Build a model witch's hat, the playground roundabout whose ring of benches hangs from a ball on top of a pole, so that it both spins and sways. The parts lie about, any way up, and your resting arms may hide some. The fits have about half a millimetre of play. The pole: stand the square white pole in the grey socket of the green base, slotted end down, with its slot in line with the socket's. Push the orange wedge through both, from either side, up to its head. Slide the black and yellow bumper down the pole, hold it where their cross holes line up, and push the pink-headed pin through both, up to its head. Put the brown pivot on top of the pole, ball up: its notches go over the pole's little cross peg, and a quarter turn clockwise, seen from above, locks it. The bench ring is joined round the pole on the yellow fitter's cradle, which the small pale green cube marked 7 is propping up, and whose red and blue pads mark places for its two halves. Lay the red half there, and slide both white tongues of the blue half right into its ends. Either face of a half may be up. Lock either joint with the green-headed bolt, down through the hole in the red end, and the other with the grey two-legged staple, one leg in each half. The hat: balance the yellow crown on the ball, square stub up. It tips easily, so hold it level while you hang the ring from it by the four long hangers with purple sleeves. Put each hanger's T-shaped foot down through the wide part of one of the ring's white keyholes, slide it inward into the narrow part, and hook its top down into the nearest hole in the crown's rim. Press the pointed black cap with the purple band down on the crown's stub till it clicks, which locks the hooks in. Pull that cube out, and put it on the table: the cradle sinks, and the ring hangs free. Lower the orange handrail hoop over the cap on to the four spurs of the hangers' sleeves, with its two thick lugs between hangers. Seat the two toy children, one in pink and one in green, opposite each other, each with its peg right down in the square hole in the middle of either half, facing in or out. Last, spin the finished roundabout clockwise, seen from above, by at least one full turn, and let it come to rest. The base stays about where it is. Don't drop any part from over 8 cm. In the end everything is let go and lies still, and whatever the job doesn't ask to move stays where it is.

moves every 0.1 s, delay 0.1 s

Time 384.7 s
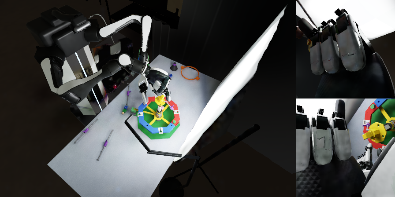C556 R511654357499578437403483481090 L518704398497555417547427450037

L477514509505515488507
L475516508505515489506
L476515509505515489507
L477513509504515489506
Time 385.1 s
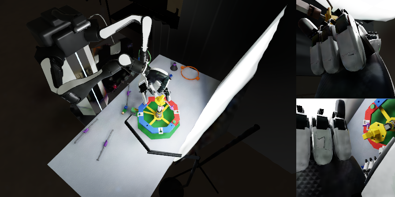C556 R511654357499578437403483481090 L509708402490561422522425438040

L481510511504515488507
L484508512505515487506
L485507513505515487506
L484507512504515487506
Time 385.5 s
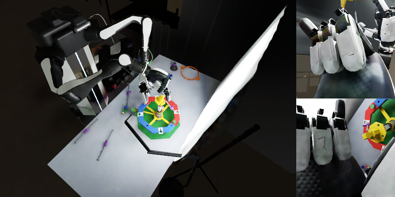C556 R511654357499578437403483481090 L500712405483567428496426433043

L486505513504514487506
L486505513505515487506
L487504513505515487506
L488503513504514487506
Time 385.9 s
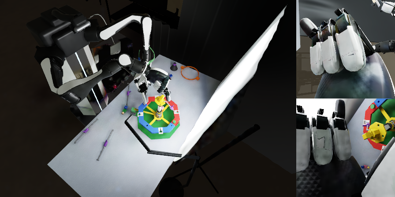C556 R511654357499578437403483481090 L493714410481573434469432434045

L489502512504514487506
L489501511504515487506
L491501511503515486507
L491502511503514486506
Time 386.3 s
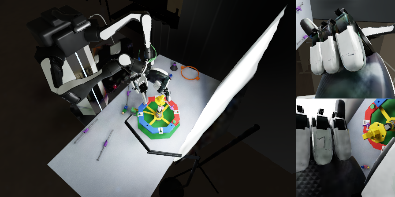C556 R511654357499578437403483481090 L487715415481579442444443440047

L491503511503514487507
L491504510503514487506
L492505510502514487507
L492507510503514487506
